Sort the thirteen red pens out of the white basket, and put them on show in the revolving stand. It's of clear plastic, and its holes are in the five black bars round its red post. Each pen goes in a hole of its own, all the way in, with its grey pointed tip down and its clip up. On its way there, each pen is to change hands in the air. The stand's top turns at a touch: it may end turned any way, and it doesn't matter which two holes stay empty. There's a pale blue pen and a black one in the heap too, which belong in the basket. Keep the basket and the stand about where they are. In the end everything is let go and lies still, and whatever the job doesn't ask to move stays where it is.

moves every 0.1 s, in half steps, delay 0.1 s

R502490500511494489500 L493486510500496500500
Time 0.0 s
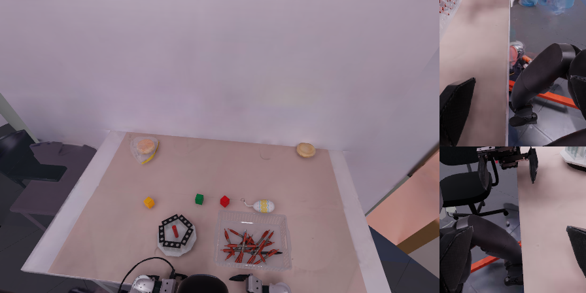C546 R511740302404526507510511599084e564719253 L479747301593537491489503401084e422719262

R502478500521488479500 L487472521498492502500
R502470504530486470500 L482460529498486502500
R504468508534486468500 L482458533498484502500
R505468512534486470500 L482458535498482502500
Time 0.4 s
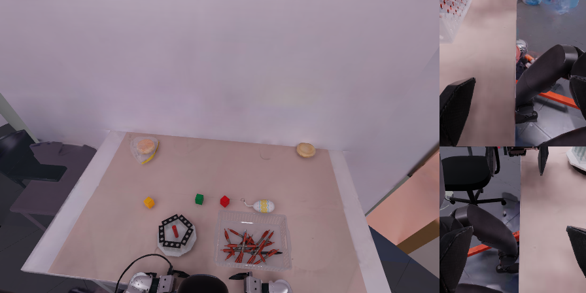C546 R511737301407537504504500600084e566716255 L477743304592538495493502400084e421717263

R507470516534486470500 L482458537498482502500
R507472522534486472500 L480458537500482502500
R509472524534486470500 L480460535500482502500
R512474527534486472500e520466537 L482460537500482502500
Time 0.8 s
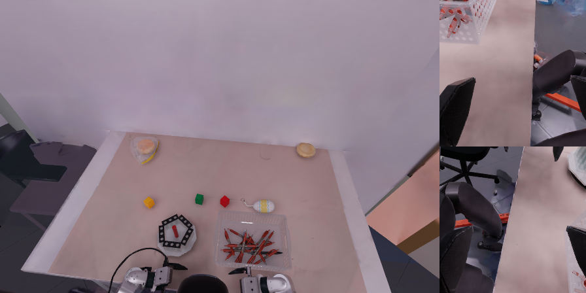C546 R512732304415552504492480598084e570711259 L474737310592540503503501400084e418713264

R514474529534484472500 L482460539498482502500
R514476533535484474500 L482460539498482502500
R512478533535482474500 L480460539500482502500
R514480535533482474500 L480458541500480504500
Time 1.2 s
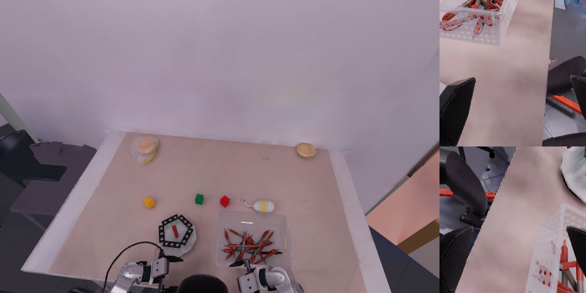C546 R514727309424564508477462590084e573706266 L471731315590542512513499401084e416710265

R516482537533482474500 L480458543500480504500
R520484541531482474500e506466536 L482458543500480504500
R522486543531482474500e506464536 L482460541500482502500
R523486545531480474500 L480460541500482502500
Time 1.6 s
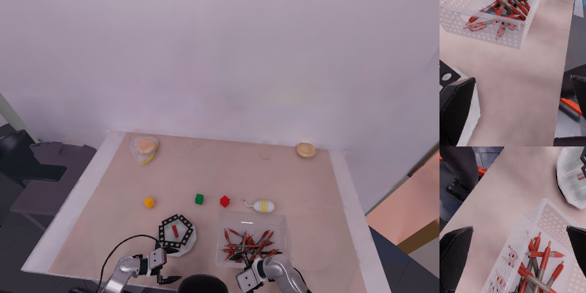C546 R516723315433573512460450577084e574702273 L468725322587544521524498403084e414706268

R521488547531478476500 L480460543500480502500
R525490547529478474500 L478462543500478504500
R527492545529478474500e496472532 L478462541500480504500
R529494544526476472500e498468530 L478460543500480504500
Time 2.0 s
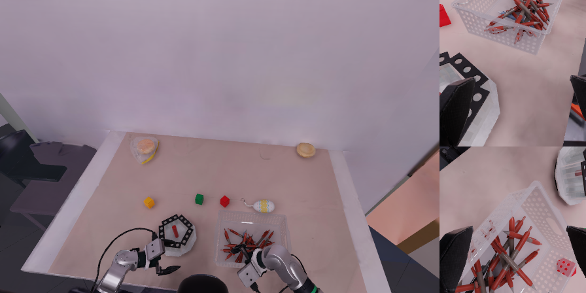C546 R519721322442580516442445560084e573699280 L466719328584546529534498406084e413703271

R528496542526474472500 L479458545500480502500
R528500542524474473500 L478460543500478502500
R530502538524474473500 L478460541498478502500
R524498529517484481500e499472514 L484470529500486502500
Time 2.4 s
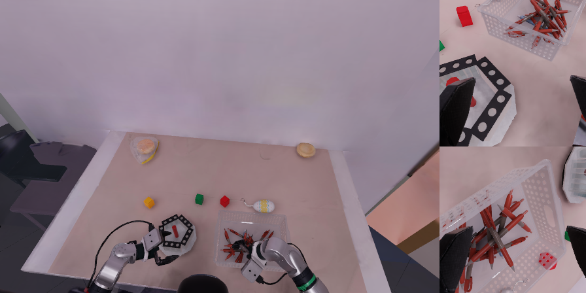C546 R522721328452585519424448539084e572695285 L463714335580548537543497410084e413699275

R523500523515486481500e500466508 L486472527500486502500
R521502519515488481500 L486474527500486502500
R517502519515486483500 L486472527500486502500
R515496517511492489500 L487480519500490502500
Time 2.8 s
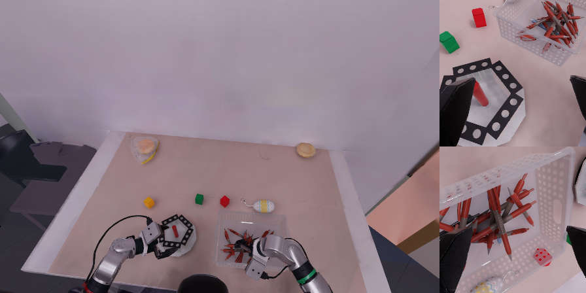C546 R526722331460589522415455527084e572692287 L462710338576549542549498413084e412696278

R513494515512492491500 L489484517502490502500
R513494513512494491500e500478502 L489482519502492502500
R511494515511494489500e502474502 L489478519502492502500
R513496513511494489500 L487478519502492502500
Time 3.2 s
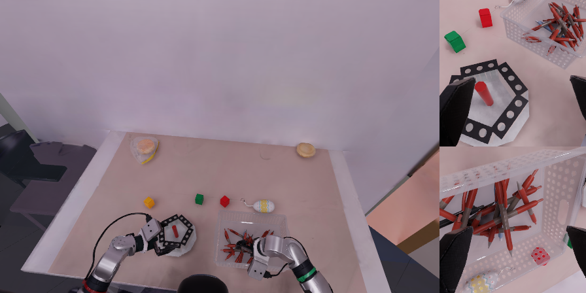C546 R528723332464590524410460519084e571691288 L461708340574551544552498415084e412695280

R511500511509492489500 L489480517502490500500
R513496513510496491500 L489480517502490500500
R509490514508498496500 L491484513502494500500
R505488512506500498500 L492486508
